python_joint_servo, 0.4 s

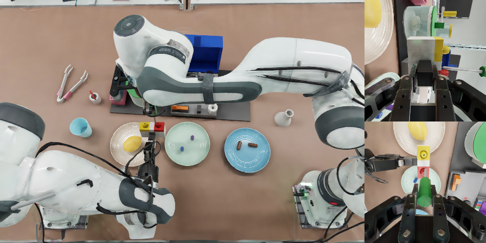R joints 46 36 31 -68 -12 97 -13, 244 133 285, -13 -3 -99, 99 0 -13, 22. L joints -84 17 -20 -148 78 94 103, 171 155 140, 97 -2 -23, 23 2 97, 22. Camera -81 26 1034, 34 1 -94, 0 -100 -1
right.servo_j([0.807, 0.620, 0.542, -1.191, -0.204, 1.689, -0.227])
right.gripper.move(0.022)
left.servo_j([-1.464, 0.290, -0.344, -2.579, 1.355, 1.643, 1.804])
left.gripper.move(0.022)

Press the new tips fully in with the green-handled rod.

right.servo_j([0.781, 0.591, 0.555, -1.250, -0.184, 1.711, -0.252])
right.gripper.move(0.000)
left.servo_j([-1.459, 0.311, -0.345, -2.580, 1.350, 1.675, 1.809])
left.gripper.move(0.000)
